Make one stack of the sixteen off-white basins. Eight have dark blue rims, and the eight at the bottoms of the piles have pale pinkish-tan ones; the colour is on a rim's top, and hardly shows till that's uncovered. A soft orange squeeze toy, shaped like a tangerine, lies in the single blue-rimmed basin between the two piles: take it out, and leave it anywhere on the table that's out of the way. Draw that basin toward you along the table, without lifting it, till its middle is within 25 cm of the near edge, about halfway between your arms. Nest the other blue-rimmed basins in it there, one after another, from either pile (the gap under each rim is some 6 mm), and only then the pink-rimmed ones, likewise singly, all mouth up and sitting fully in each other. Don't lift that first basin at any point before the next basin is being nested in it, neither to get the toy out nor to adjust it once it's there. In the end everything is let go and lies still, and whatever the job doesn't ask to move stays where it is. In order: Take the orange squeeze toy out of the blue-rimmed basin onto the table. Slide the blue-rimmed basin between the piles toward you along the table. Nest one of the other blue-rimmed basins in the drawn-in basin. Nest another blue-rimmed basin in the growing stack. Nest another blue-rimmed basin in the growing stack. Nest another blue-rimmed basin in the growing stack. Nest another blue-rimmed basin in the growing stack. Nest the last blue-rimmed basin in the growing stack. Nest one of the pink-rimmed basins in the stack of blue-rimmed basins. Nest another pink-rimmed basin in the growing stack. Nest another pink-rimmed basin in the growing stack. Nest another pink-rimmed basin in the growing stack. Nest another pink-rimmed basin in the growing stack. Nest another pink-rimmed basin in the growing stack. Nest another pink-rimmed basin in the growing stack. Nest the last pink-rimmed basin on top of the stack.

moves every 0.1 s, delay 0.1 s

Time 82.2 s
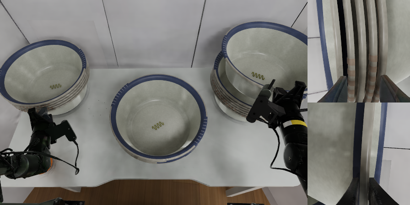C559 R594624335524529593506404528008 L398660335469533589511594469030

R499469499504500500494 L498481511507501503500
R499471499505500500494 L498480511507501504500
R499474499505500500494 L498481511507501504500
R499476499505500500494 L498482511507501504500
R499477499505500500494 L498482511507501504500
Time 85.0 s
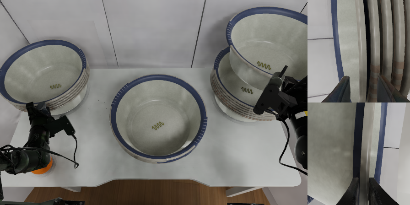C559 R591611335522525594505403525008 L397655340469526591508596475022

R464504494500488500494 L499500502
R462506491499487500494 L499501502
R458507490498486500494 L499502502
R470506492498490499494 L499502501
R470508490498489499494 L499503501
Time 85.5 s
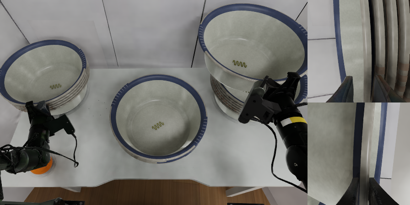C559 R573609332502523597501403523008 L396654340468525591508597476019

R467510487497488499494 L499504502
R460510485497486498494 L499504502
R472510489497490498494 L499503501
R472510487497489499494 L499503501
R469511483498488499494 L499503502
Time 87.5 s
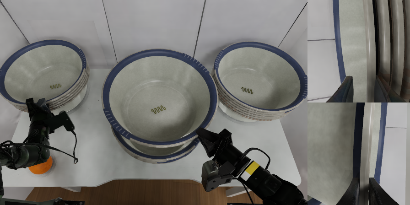C559 R528629302439522576487402517008 L396655343469526591508597475019

R499536501497499496494 L500499500
R498538502496499496494 L500498501
R498537502497499496494 L500498501
R499528500498499496494
R500524500496499495494
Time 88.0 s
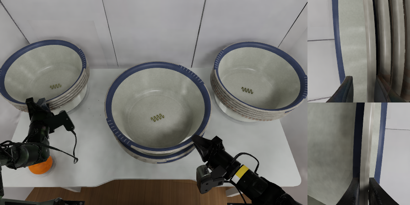C559 R528642302439526575484403521008 L395655343469527591508596475019

R500522500495500494494 L500498501
R500522500495500494494 L500498502
R501520499496500494494 L500499502
R502519499496500495494 L499499502
R502518498495499495494 L499498502
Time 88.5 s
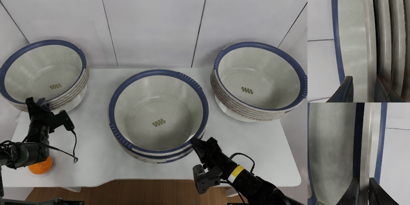C559 R527648302441532574480405525008 L395655344469527591509596474019

R502518498495499495494 L499498502
R501519498495499494494 L499498503
R501521497494499494494 L500498503
R502519497495500494494 L499498504
R503518498495500494494 L499498505
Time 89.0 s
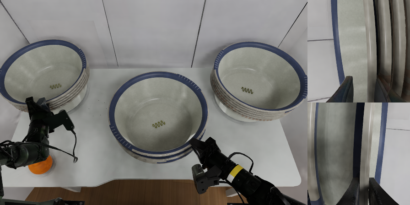C559 R527650302440534573479406527007 L395655344469527591509596474019

R503517498495500494494 L499498504
R503517497495500494494 L499498503
R503518497495500494494 L499498503
R503518498495500494494 L499498503
R503516498495500495494 L499498502
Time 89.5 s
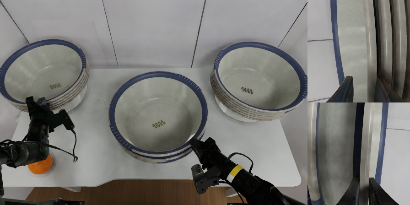C559 R527650302441534573479406526007 L395655344469528591509596474019

R502512498496500497494 L500498502
R502510497497500497494 L500498501
R502509498497500498494 L500498501
R502508498498499498494 L500498501
R501507498498499498494 L500498501
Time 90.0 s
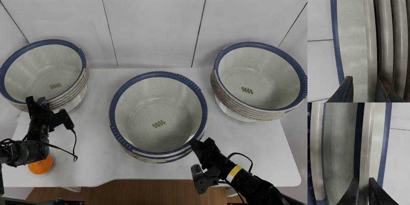C559 R527651302441536573477407527007 L395655345469527591509596474019

R501506498 L500498500
R501505498 L500498500
R501504498
R501504498
R501503498
R501502499
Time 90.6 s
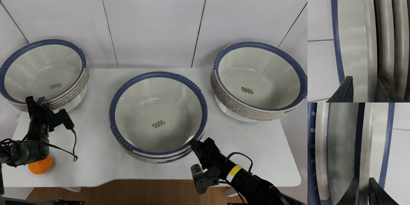C559 R528652302441537572477407528007 L395655345469527591509596474019

R501502499
hold
hold
hold
hold
R500500499500500500514
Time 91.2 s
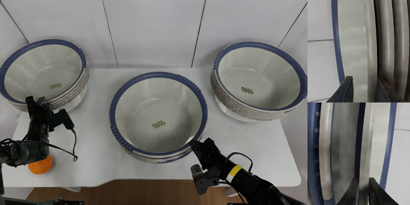C559 R528653302441538572476407529007 L395655345469527591509596474019

R500500499500500500514
R500499500500500500510
R499492502502500502500
R507486495502502502511
R516483488501503501510
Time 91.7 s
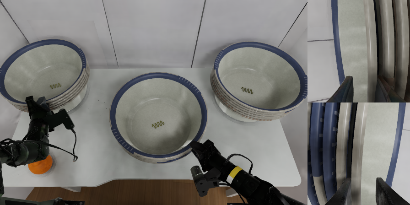C559 R529655301443541571473409531023 L395655345469527591509596474019

R525488500500509501505
R531494515499515501500
R523494518501513502500
R524493521502514503500
R528492524502516503500
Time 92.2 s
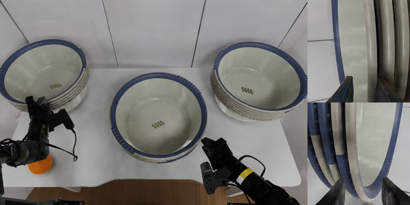C559 R539653303453541578477409535030 L395655345469527591509596475019

R527492524502515503500
R530492523503516503500
R533491523504517502500
R530490521504515502500
R533490519504516502500
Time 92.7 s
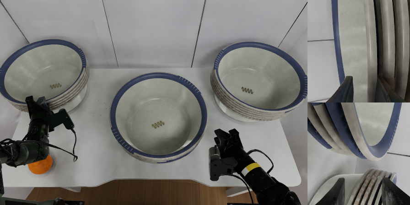C559 R553653311473542587486409539030 L395655345469527591509596475019

R537490519505517502500
R530489516505514502500
R532489514505514502500
R537490512505516501500
R531491510505513501500
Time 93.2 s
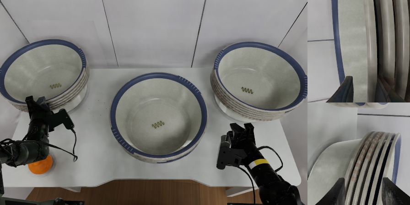C559 R565653316491540591495408540030 L395655345469527591509596475019

R533491508505514501500 L500500500500500500481
R538492506505516501500 L500500500500500500481
R532493504504514501500 L500500500500500500494
R535493503504514500500 L500499500500500500494
R540494501505516500500 L500499500500500500494
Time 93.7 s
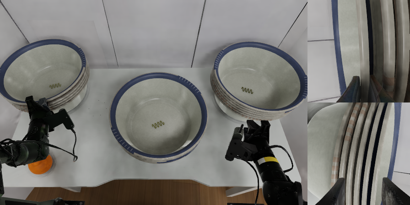C559 R579652318509537592503407537030 L395654345469527591509596475007

R532494501505513500500
R522494509508508499500 L500489500
R517494517511505498500 L501479499501500501494
R513493519510503498500 L500466500
R509490517508502499500 L500457501503500501494
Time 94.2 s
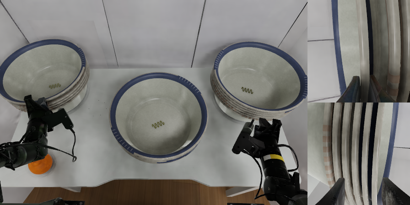C559 R590654322523532592507405532030 L395651344469529591509596473007

R505491513505501499500 L500455502504501502494
R504490513504501500500 L500453502504500502494
R504490513504501500500 L500451502504500501494
R504490512504501499500 L500452502503500501494
R503490509504501499500 L499464502
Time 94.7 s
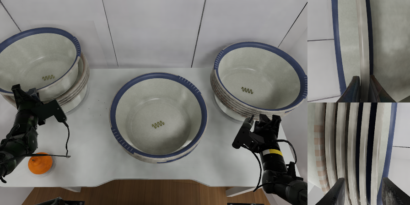C559 R591654325523532592507405531030 L395636344469527591508596475007

R503490508504500499500 L500469502
R503490507504501500500 L500471501
R503490507504501500500 L500471501
R503490507504501500500 L499471502503500501494
R503491507504501500500 L499473502504500501494
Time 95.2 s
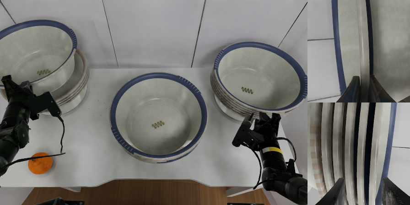C559 R591654327523532592507405531030 L395627344468528591508596474007

R502491506504500500500 L500476502504500501494
R502490506504500500500 L500478502504500501494
R502490506504501500500 L500479503503500501494
R502490506504501500500 L500479503503500502494
R502492504503501500500 L500482502504500501494
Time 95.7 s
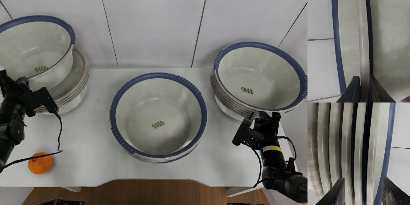C559 R592653328523531592507405530030 L395622344468528591508596473007

R502495504 L500484502504500501494
R502498504 L500486502504500501494
R501499503 L500487502504500501494
L500487502504500501494
L500487502504500501494
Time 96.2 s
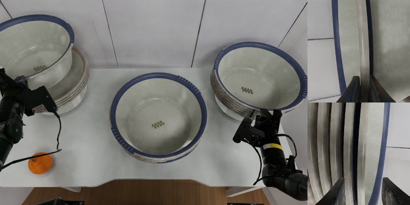C559 R592652329523529593506404528030 L395621344468528591508596473007

L500488502504500501494
L500491501503500501494
L500495501
L501497501
hold
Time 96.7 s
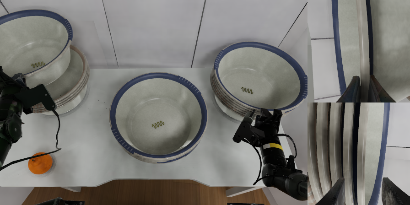C559 R592652329524529593507404528030 L394618344468525591507597476007

hold
hold
hold
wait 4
L515500499500505500494
L530499498500509500494
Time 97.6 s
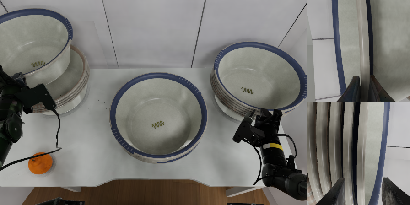C559 R592652329524529593507404528030 L395618345468524592507597477007

L532500497499510499494
R501500501500500500490 L536504494498511500494
R501500502500500500490 L539508492497512500494
R501500502500500500495 L543510490496513500494
L530509493496509500494
